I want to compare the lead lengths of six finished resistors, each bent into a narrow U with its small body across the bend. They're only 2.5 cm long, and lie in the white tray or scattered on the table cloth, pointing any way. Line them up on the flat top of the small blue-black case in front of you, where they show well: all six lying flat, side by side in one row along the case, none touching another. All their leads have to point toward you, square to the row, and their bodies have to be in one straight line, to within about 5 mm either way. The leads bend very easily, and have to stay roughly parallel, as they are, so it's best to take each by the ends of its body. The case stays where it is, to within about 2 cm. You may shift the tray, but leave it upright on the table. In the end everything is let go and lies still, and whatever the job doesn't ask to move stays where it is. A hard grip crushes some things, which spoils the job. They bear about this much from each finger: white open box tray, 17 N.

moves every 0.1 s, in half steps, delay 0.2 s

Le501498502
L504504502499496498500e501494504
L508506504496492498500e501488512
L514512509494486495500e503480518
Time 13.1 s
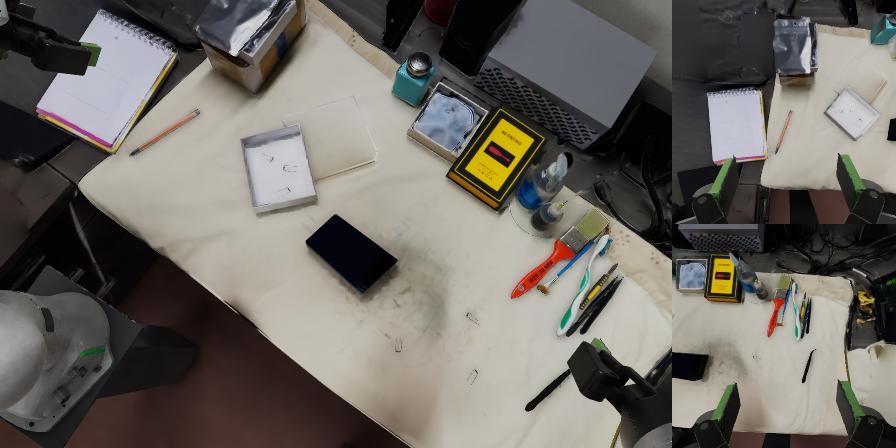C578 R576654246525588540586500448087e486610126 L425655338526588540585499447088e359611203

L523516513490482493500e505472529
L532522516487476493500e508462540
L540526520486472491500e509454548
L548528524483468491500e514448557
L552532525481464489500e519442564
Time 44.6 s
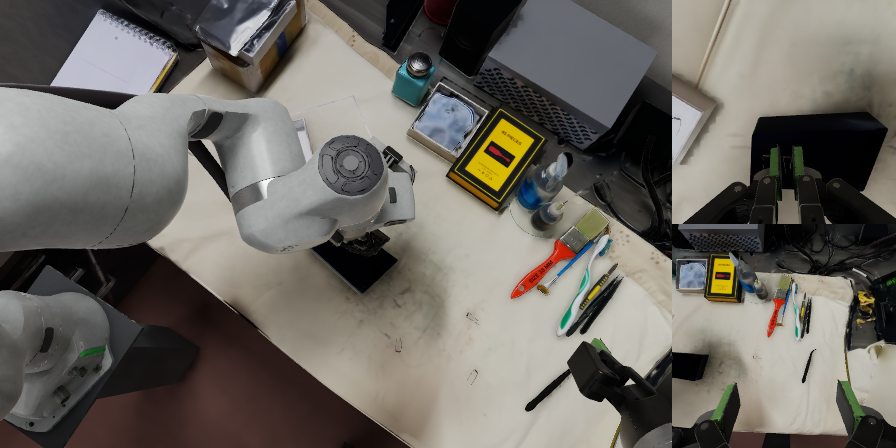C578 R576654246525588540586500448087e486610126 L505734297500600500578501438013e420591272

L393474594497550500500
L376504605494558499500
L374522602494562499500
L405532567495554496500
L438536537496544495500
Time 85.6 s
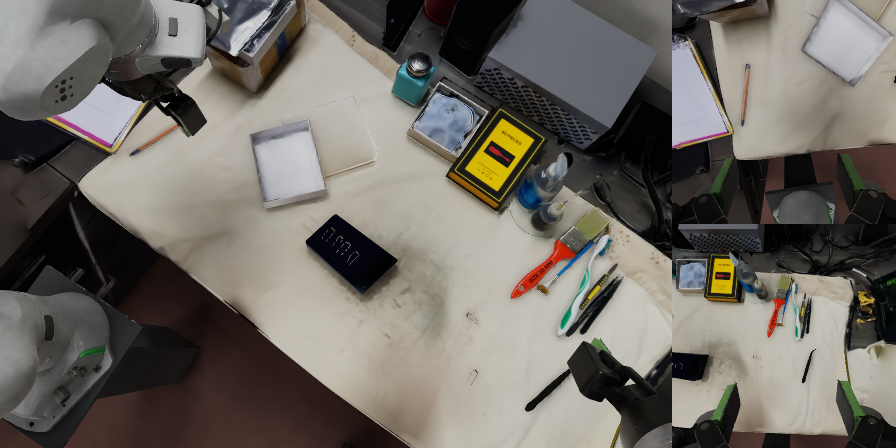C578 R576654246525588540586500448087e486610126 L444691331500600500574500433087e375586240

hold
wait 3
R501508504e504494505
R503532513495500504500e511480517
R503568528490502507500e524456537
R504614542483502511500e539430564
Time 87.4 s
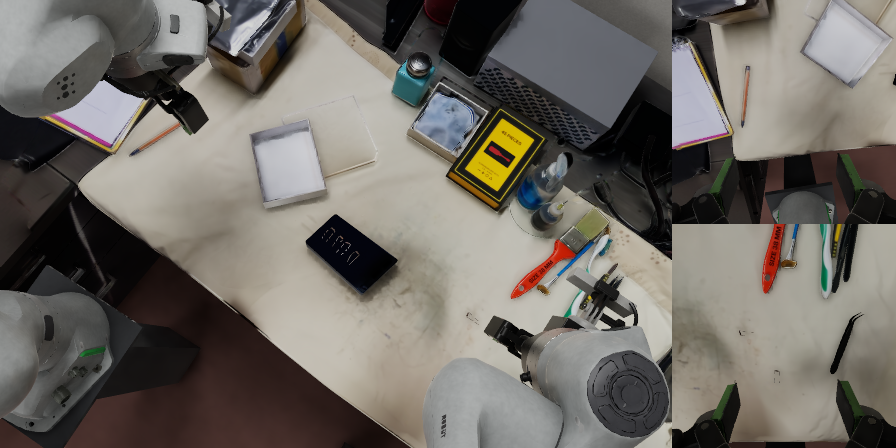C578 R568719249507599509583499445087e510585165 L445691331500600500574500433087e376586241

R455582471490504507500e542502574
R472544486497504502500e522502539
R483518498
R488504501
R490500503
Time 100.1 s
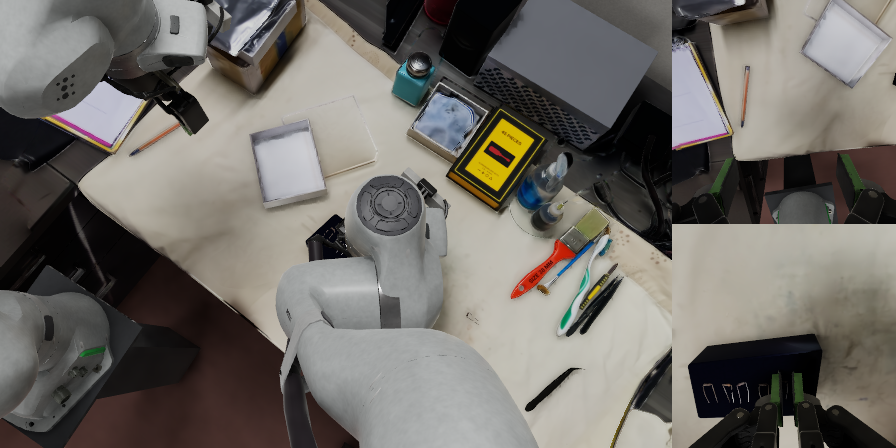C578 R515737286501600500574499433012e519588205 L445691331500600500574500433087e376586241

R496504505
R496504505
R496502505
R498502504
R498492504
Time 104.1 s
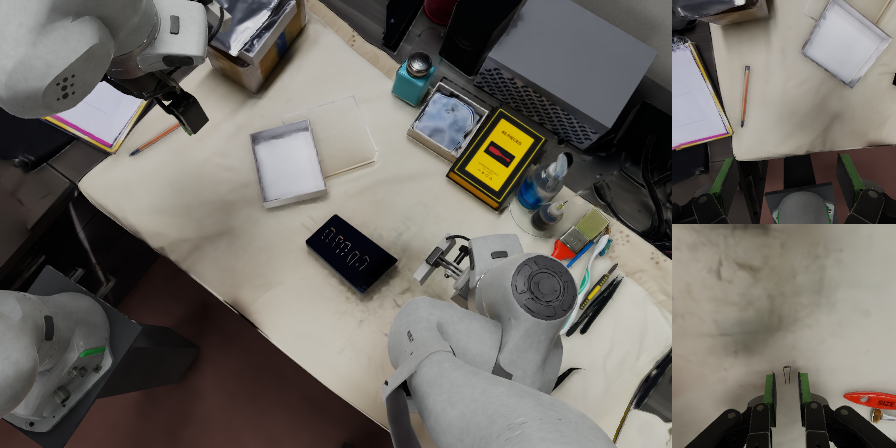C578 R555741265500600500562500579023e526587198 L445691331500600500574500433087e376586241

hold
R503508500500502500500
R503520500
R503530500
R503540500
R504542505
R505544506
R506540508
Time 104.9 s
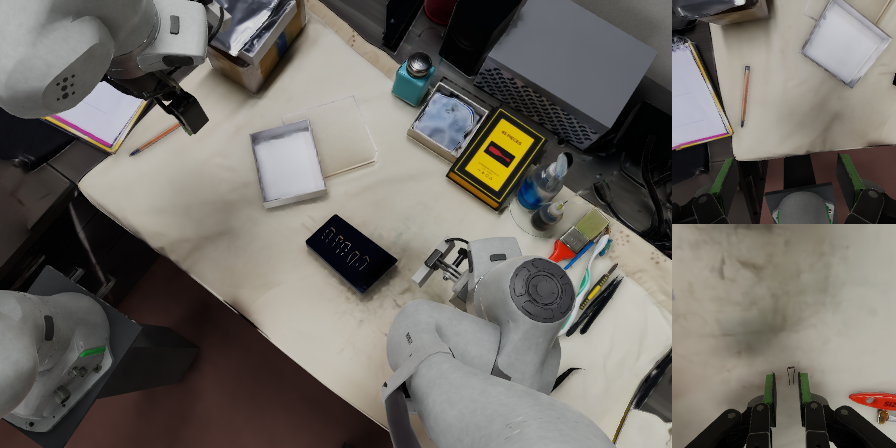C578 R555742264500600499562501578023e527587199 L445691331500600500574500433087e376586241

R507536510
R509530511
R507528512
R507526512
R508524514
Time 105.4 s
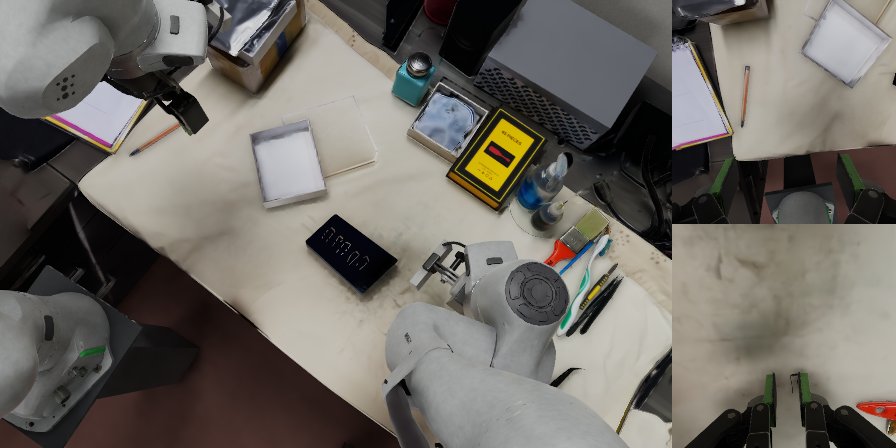C578 R554746263500600499562501578023e528588202 L445691331500600500574500433087e376586241

R507524512
R508522514
R508522514
R508522514
R508520514
R507520512
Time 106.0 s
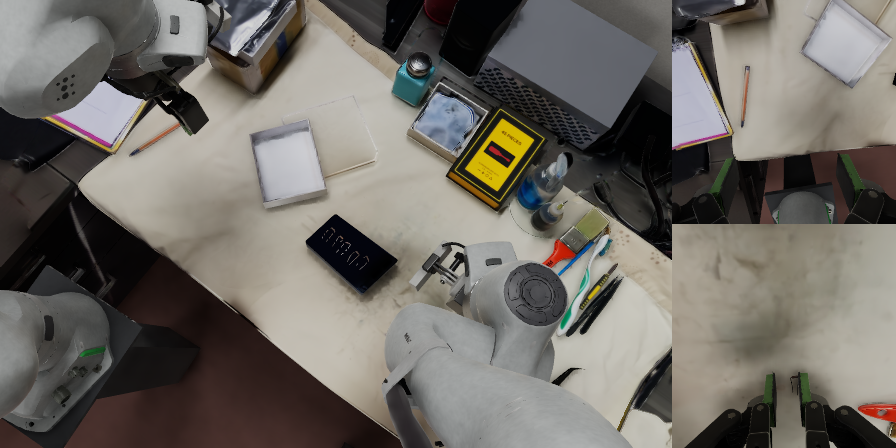C578 R554746263500600499562501578023e528589203 L445691331500600500574500433087e376586241

R507514510
R506508508
R504502505
R502502503
hold
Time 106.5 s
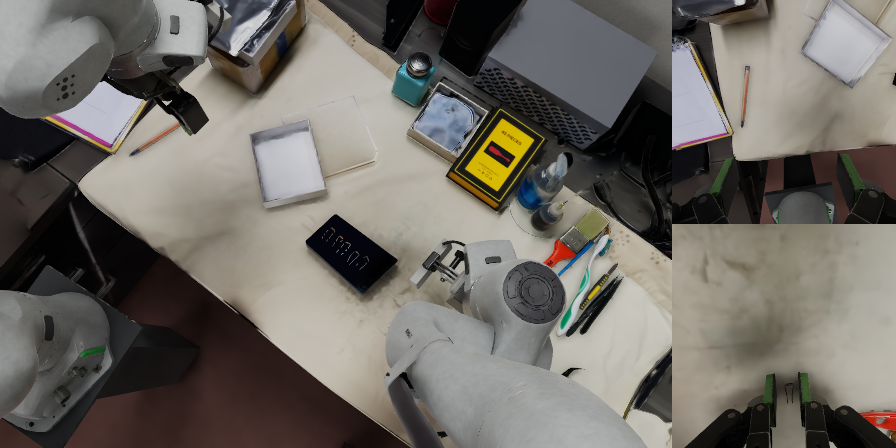C578 R555749265500600500562500578023e529590206 L445691331500600500574500433087e376586241

hold
R501504502
R501508502
R501508502500502500482
R501508502500502500482
R500500500
R500500500500500500514
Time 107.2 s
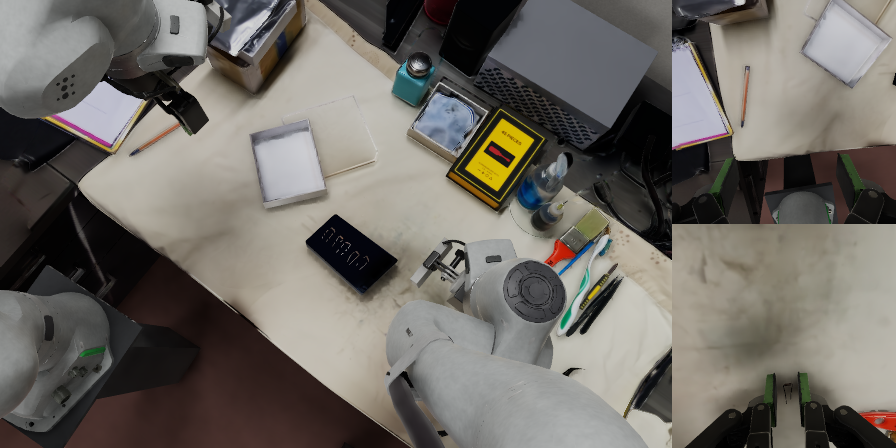C578 R555749265500600500562500578015e529590206 L445691331500600500574500433087e376586241

R500500500500500500514
R500500500500500500514
hold
hold
hold
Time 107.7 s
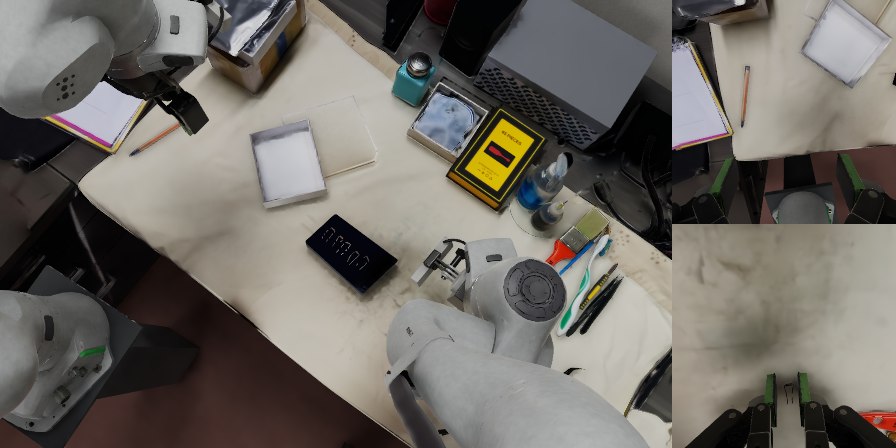C578 R555749265500600500562500578022e530590206 L445691331500600500574500433087e376586241

R498500497500500500483
R498500497500500500483
R498500497501500502484
R496496495
R496478495
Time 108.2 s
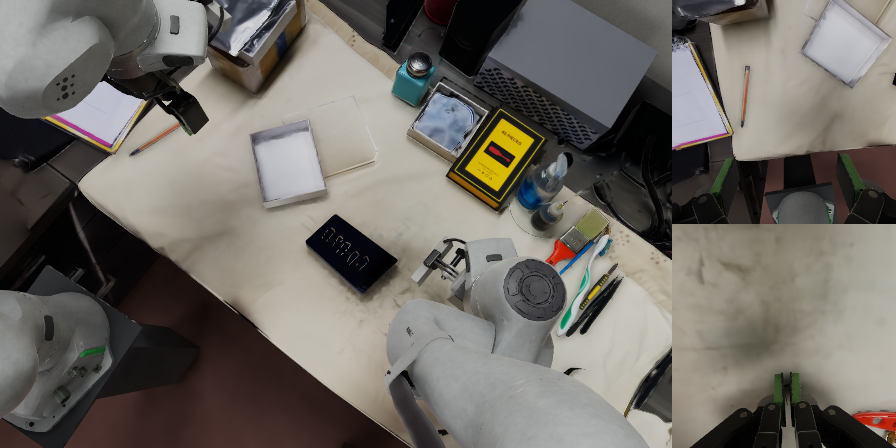C578 R555749265500600500562500578008e529590205 L445691331500600500574500433087e376586241

R496458495
R496424495
R495392494
R479382496500514503500
R462382499501526502500
R421414512501558502500
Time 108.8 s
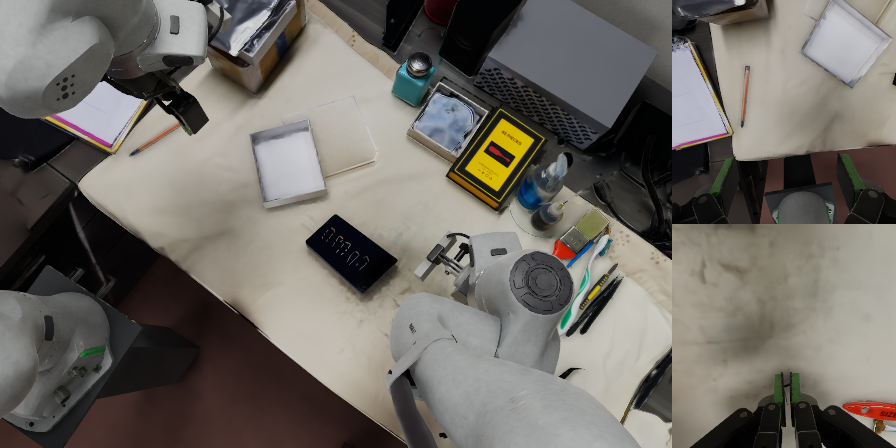C578 R556741267500600499563500577008e527588201 L445691331500600500574500433087e376586241

R388446525501584502500
R357472537500612503500
R342486543501630504500
R344490546499644506500
R348494551499654506500
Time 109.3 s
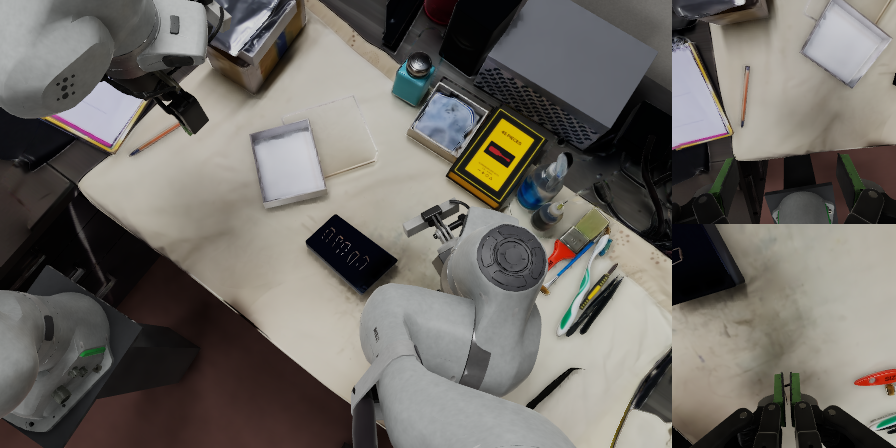C578 R541732273502600501593498536008e520585192 L445691331500600500574500433087e376586241

R368500545498654507500
R383508542498654507500e491508537
R412512527498632507500e497508535
R438516515498608507500
R461514505498570507500
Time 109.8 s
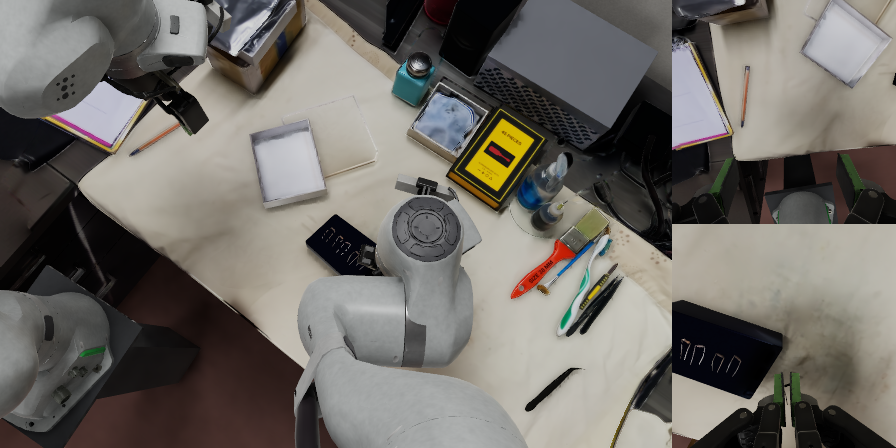C578 R523732281502600501591498459008e518586196 L445691331500600500574500433087e376586241

R479508499496536505500
R486502498498516504500
R489498499500508503500
R490496497
R490498497
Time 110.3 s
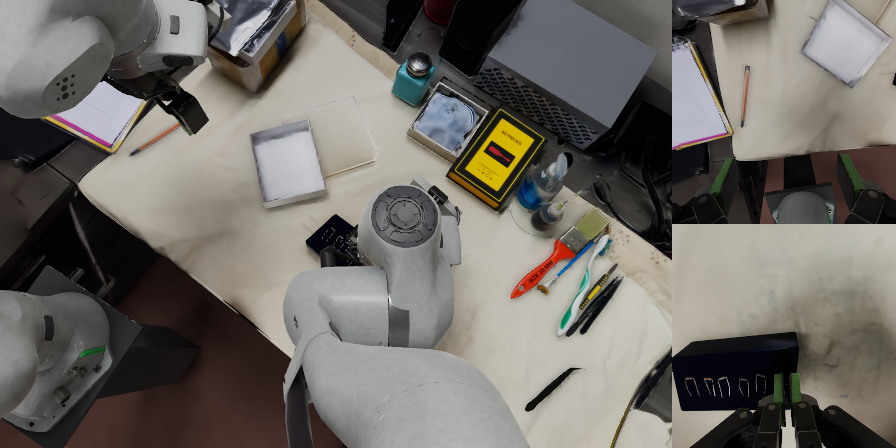C578 R519735282501600499575499434008e518587200 L445691331500600500574500433087e376586241

R490500497
R490500497
R492502496
R492502496
R492500496
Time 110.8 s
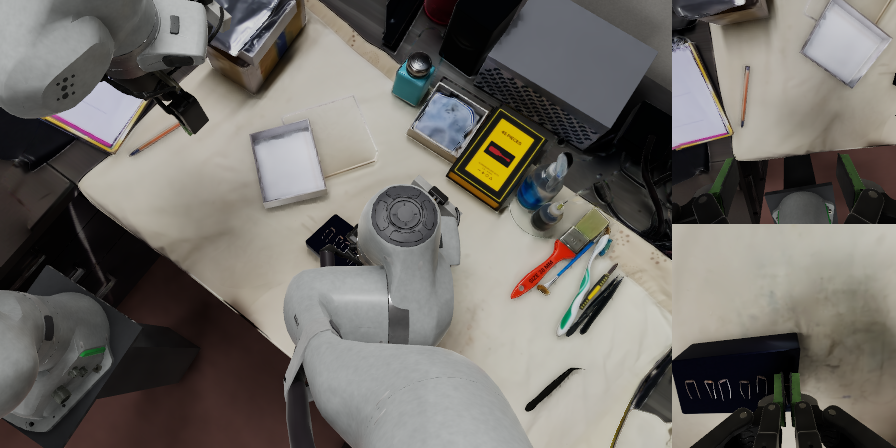C578 R519736282501600499575499433008e519587201 L445691331500600500574500433087e376586241

R492500496
R494498495
R495496496
R495494496
R495494496
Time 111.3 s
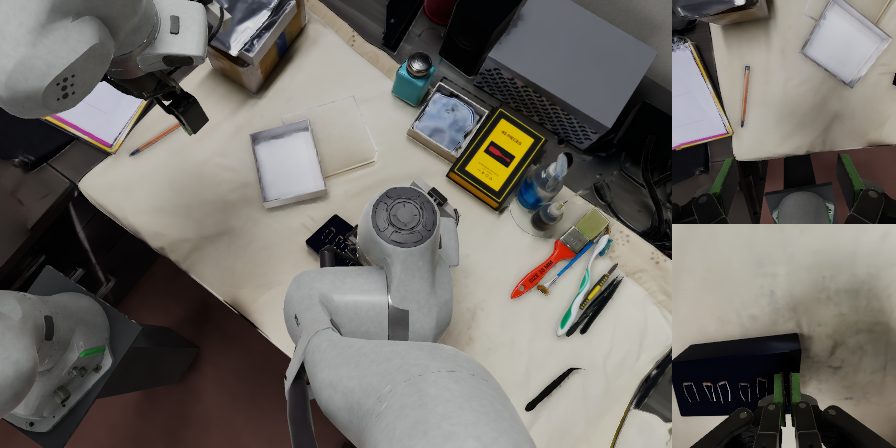C578 R518737282500600499575499433008e519588202 L445691331500600500574500433087e376586241

R495494496
R495494496
R495494496
R495494496
R495494496
R498494497
R499494496
R500494497
R501496494
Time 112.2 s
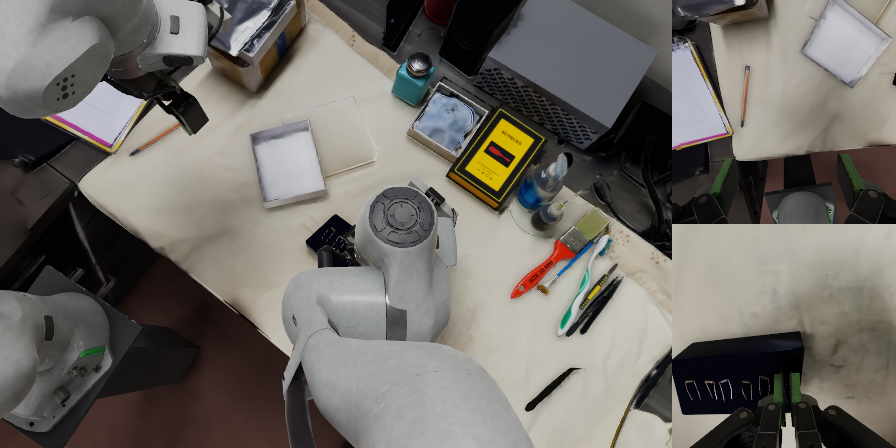C578 R518736282500600499575499433008e519588202 L445691331500600500574500433087e376586241

R501498494
R501500492
R501500492
R501500492
R501500494
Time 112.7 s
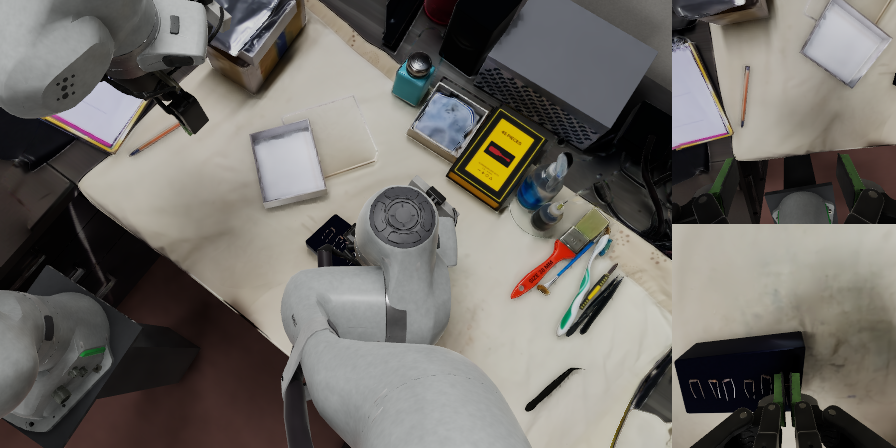C578 R518736282500600500574500433008e518587201 L445691331500600500574500433087e376586241

hold
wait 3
R502500503
R504500505
R504500505
R502500506
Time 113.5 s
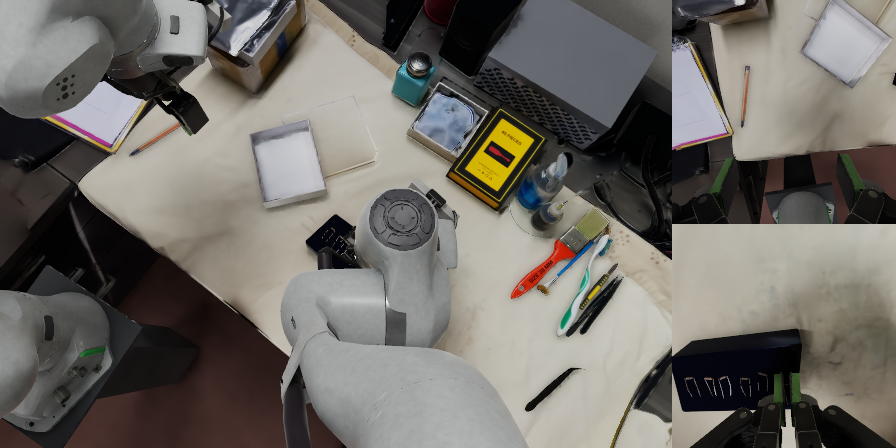C578 R518736282500600499574499433008e518587201 L445691331500600500574500433087e376586241

R504500505
R504500505
R502500506
R502500506
R502500506
R502500506
R504500505
R504502505
R502502503
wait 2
R500504500
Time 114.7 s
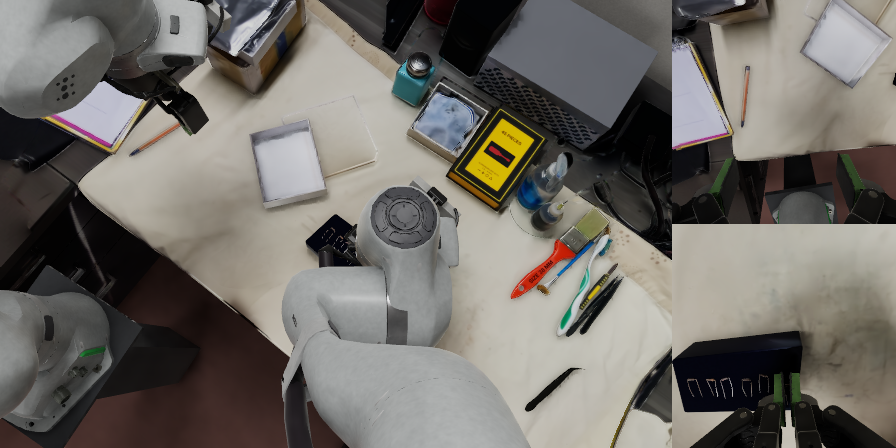C578 R518735282500600499574499433008e518587201 L445691331500600500574500433087e376586241

R500504500
R500504500
R500504500
R500504500
R500504500
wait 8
R500506503
R500510503
R500512503
R500512503
R501508504
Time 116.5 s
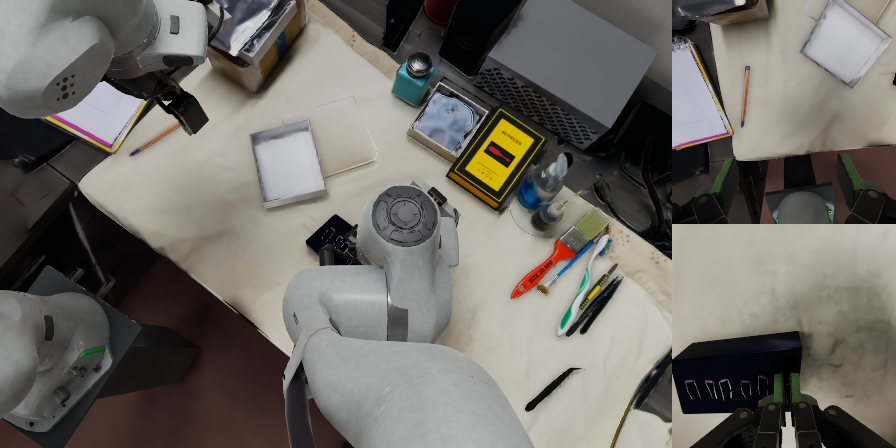C578 R518736282500600499574499433008e519587202 L445691331500600500574500433087e376586241

R501506504
R501502504503498500505
R501500504503498500505
R502500503503498500505
hold
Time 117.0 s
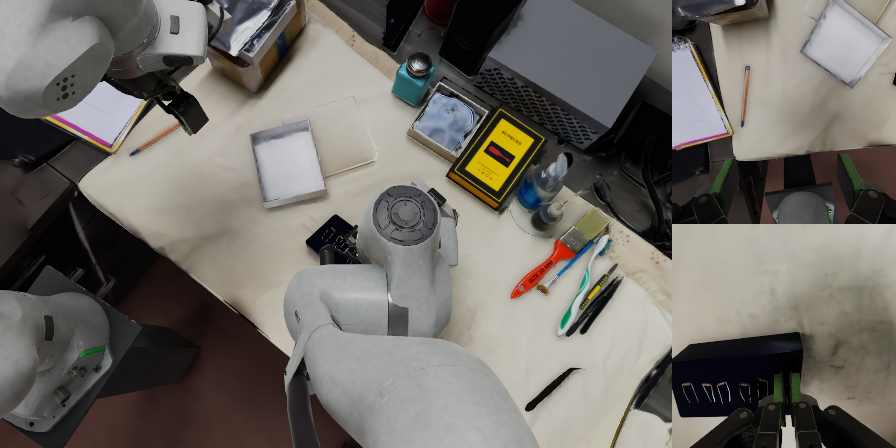C578 R518737282499600498575499433010e519588203 L445691331500600500574500433087e376586241

hold
hold
hold
hold
hold
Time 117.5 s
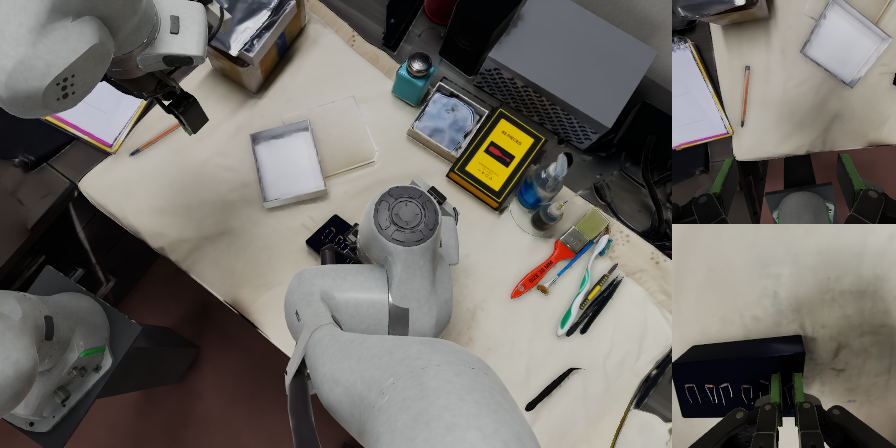C578 R518737283499600499575500434013e519588202 L445691331500600500574500433087e376586241

hold
R500492497
R499482498
R499460498
R498438497
R490412503499502498540
R482392506499502498540
R467380516499500498540
R451378522500500500540
R443386524500500500540
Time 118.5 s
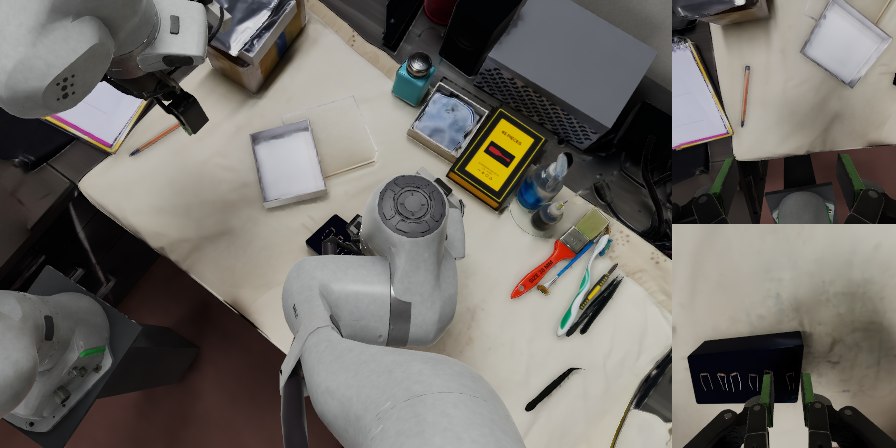C578 R518727285500600500575500434041e517586196 L445691331500600500574500433087e376586241

R438398525498500501534
R446420519497502500520
R454438515496504501507
R466460506496504501500
R474474499497504502500
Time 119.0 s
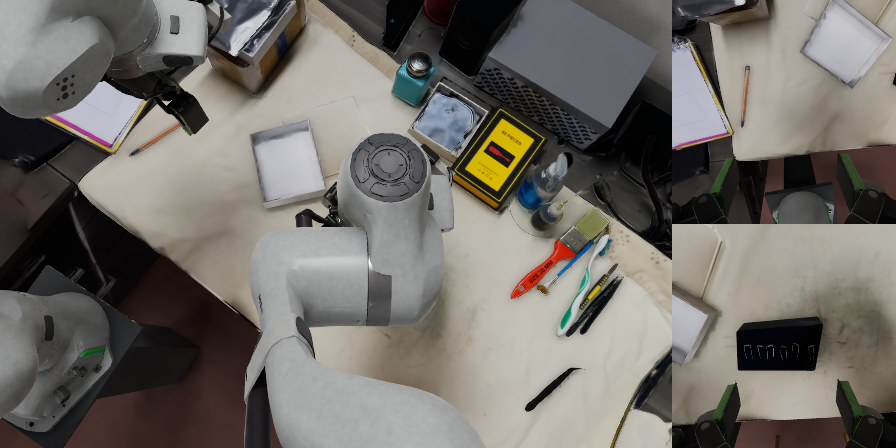C578 R511711291500600501576500435087e513584188 L445691331500600500574500433087e376586241

R481482495497506502500
R481484492497506502500
R481484492
R481484492
R484484495
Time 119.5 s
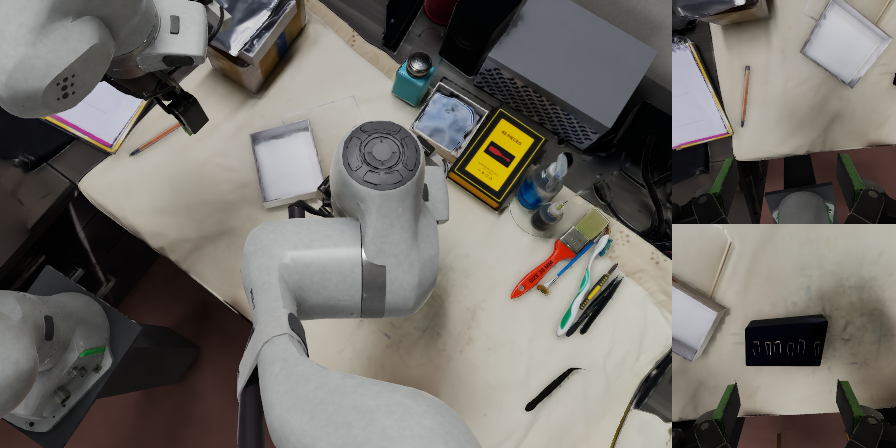C578 R510710291500600500576501435087e513584188 L445691331500600500574500433087e376586241

R488486497
R493490498
R499494498
hold
hold
